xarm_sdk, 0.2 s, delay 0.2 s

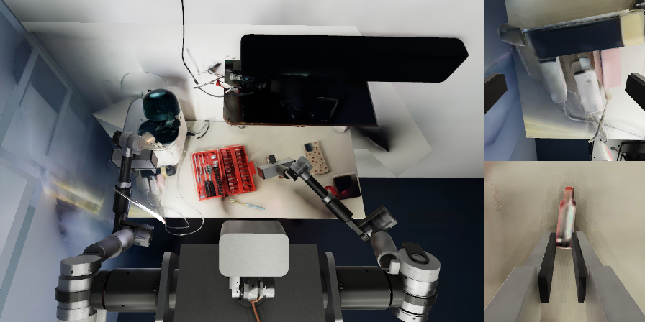R 552 -126 20, 54 18 -82, 30 -95 -1, 11. L 473 425 117, 2 1 -100, -1 -100 -1, 82. Camera -21 26 1234, 44 -2 -90, -1 -100 2
right.set_servo_cartesian([552.1, -126.3, 20.0, -179.5, -35.0, 17.4])
right.set_gripper_position(110)
left.set_servo_cartesian([472.8, 424.5, 117.3, -179.2, -1.3, -0.4])
left.set_gripper_position(850)

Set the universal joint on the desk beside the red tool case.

right.set_gripper_position(266)
left.set_servo_cartesian([471.1, 425.5, 115.3, -179.2, -1.3, -0.5])
